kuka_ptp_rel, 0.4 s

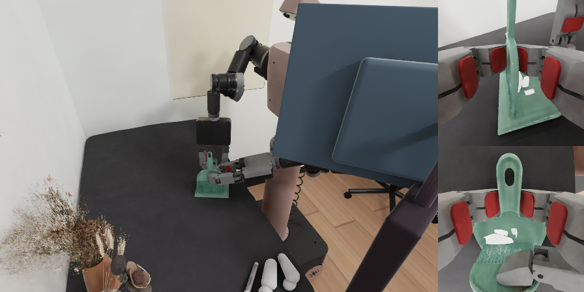R joints -46 123 -156 68 30 -107 13, 351 -40 27, 3 7 -100, -91 42 0, 23. L joints -36 -108 142 -106 117 17 -62, 401 45 84, 87 -39 -30, -46 -87 -20, 11. Camera 639 814 784, -28 -78 -56, -94 34 0

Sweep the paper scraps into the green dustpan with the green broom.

R: GRIP(22.5)
L: PTP_REL {A1 1.43, A2 -1.22, A3 3.97, A4 -0.13, A5 0.65, A6 4.60, A7 4.63}
L: GRIP(10.5)
